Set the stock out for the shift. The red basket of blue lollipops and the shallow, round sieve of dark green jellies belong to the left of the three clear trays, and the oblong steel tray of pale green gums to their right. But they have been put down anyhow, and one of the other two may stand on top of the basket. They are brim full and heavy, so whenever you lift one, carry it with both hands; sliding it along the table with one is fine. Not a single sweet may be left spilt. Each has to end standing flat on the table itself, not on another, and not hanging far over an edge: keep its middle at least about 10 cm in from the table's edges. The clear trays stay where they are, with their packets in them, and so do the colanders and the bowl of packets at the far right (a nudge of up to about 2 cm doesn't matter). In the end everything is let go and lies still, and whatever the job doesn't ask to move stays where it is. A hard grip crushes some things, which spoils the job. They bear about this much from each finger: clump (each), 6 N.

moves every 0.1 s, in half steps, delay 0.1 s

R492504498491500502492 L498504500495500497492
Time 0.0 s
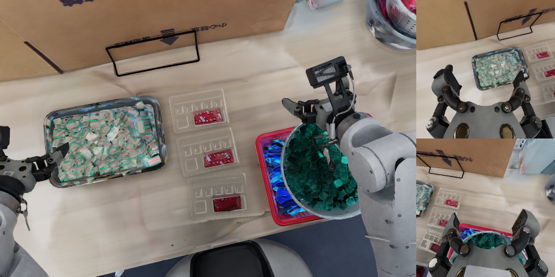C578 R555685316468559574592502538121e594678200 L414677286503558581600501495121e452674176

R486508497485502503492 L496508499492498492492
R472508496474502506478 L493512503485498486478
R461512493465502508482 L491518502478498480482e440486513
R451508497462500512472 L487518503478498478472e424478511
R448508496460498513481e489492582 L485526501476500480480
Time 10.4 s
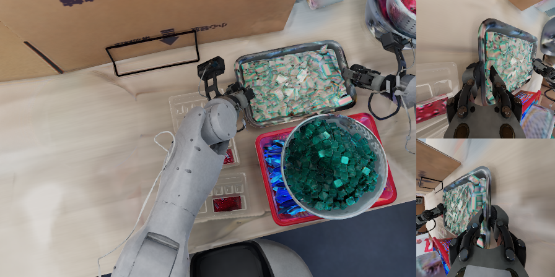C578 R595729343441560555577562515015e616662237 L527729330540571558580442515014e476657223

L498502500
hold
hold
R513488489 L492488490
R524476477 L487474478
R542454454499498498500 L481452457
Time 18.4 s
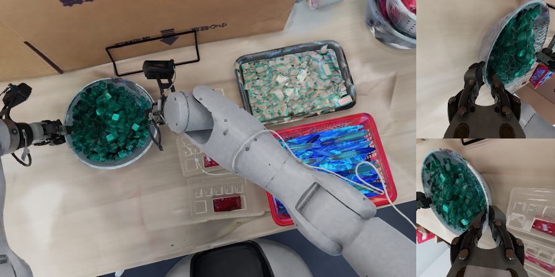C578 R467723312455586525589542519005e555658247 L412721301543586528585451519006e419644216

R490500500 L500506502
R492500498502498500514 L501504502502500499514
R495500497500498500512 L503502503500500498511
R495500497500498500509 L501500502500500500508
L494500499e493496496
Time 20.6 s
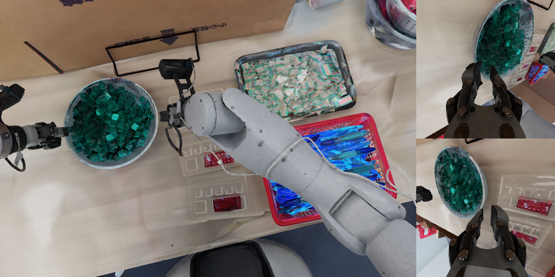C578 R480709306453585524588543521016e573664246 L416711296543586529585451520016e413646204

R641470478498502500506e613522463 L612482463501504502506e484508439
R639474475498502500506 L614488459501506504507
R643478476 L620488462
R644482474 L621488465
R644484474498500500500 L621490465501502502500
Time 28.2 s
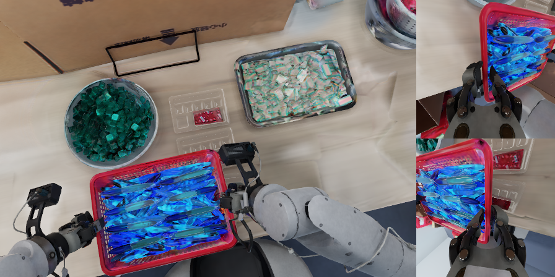C578 R507708258456588517589541519014e602675215 L437706243536587535588456518014e424651143

R369494473499498504490 L379512465
R378498476 L388516470e464458498
R414516482e412500455 L423530478e465462502
R442530486e437498438 L449544482
R470536487 L478546487
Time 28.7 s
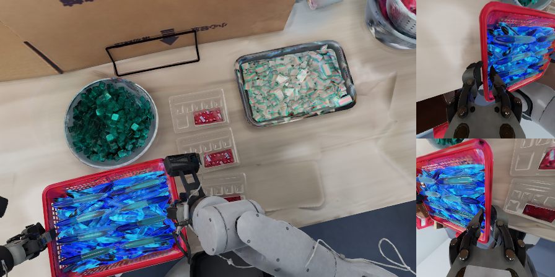C578 R481711253455588517589542520014e576679208 L412710238534587535589458519014e416643142

R483528492 L492536492
R492518498e477496458 L499524498
R494512499e474494455 L499520496e491490502
R493508494 L499514496e489488502
R494508492 L498514491
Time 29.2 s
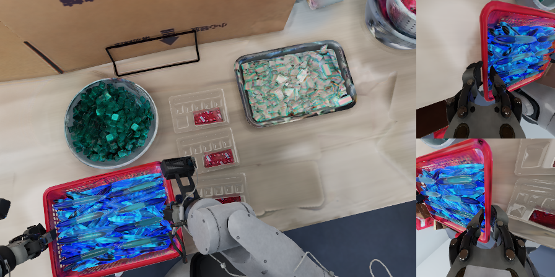C578 R479717253454587517588542519014e571678198 L409716238534587535589458519014e415643144

R496506493498498500514 L500512490496498499514
R496502493498498500513 L500510490496498499513
R496502493498498500510 L500508490496500499510
R500504498 L494504492
R500504498 L491504494
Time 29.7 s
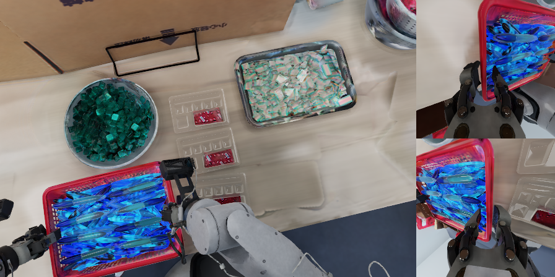C578 R479718252454587516588543519026e570678198 L411718237535587535588457519025e415642144

R500504498 L489504493
L493504494
L497502497
L497502497
hold
hold
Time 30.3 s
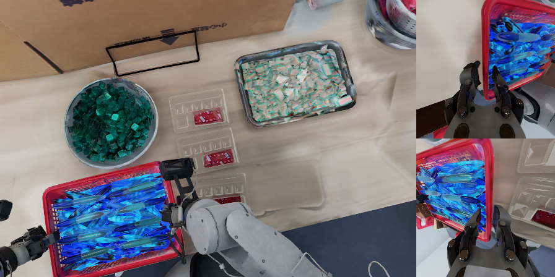C578 R479718252454587516588543520026e570678198 L410718236535587534588457520025e414642144

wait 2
R509482496 L493482494
R520464494 L487464487
R529436501500502510500e510498476 L476434488504500493500
R534418506498502518500e510498465 L470416489506500485500
R529428507495502519500 L466426496506498485500
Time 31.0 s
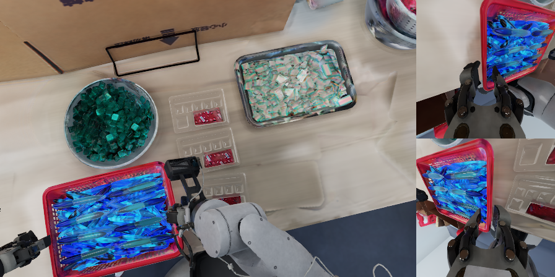C578 R483709251451586515586546520026e572678196 L407709234539586534586453519025e413639142

R521444509495502519500 L473446502504498484500e468454505
R513474505498502510500 L485472503502498490500e472460504
R507494504 L490494498
hold
hold
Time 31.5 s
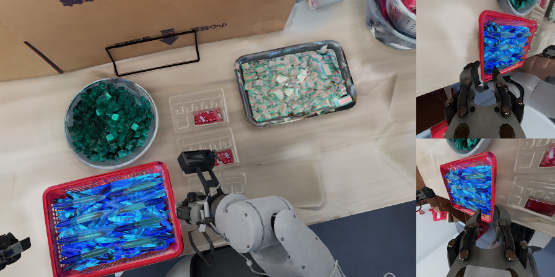C578 R486699253443581514582555518026e574678193 L403700233546581536582446519025e409633142

hold
hold
hold
hold
hold
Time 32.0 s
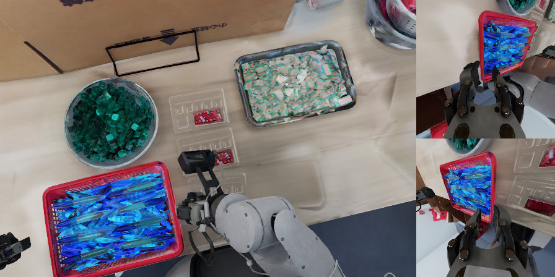C578 R486699253443581514582555518026e574678193 L403700234546581536582446519025e409633142

hold
hold
hold
hold
hold
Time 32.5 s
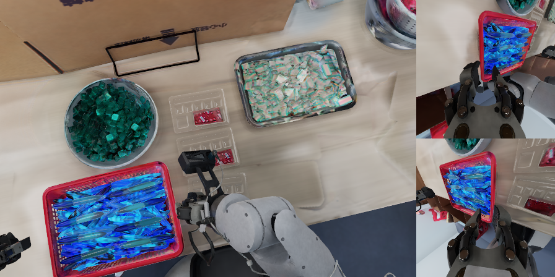C578 R486699253443581514582555518026e574678193 L403700234546581537582446519025e409633142

hold
hold
hold
hold
hold
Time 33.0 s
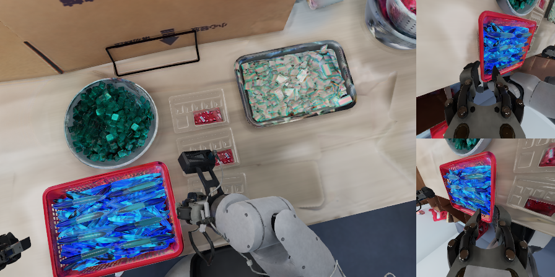C578 R486700253443581514582555518026e574678193 L403700234546581537582446519025e409633142

done
